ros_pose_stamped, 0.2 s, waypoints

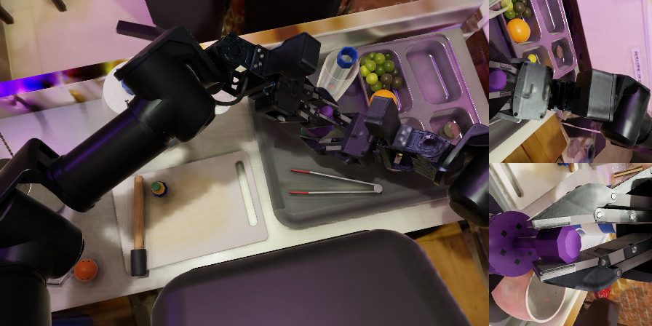R 348 -157 103, 52 71 -48, 81 -59 -1, 42. L 347 -162 191, -36 -77 -53, -91 42 0, 22. Camera 152 15 821, 22 -4 -98, -20 -98 0
right_pose: {position: {x: 0.3485, y: -0.1572, z: 0.1033}, orientation: {x: -0.768, y: -0.386, z: -0.455, w: 0.234}}
right_gripper: {position: 0.0418}
left_pose: {position: {x: 0.3468, y: -0.1623, z: 0.1910}, orientation: {x: 0.471, y: -0.737, z: 0.259, w: 0.410}}
left_gripper: {position: 0.0220}

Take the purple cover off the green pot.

right_pose: {position: {x: 0.3477, y: -0.1564, z: 0.1030}, orientation: {x: -0.767, y: -0.386, z: -0.455, w: 0.235}}
right_gripper: {position: 0.0236}
left_pose: {position: {x: 0.3453, y: -0.1616, z: 0.1916}, orientation: {x: 0.529, y: -0.694, z: 0.295, w: 0.389}}
left_gripper: {position: 0.0050}
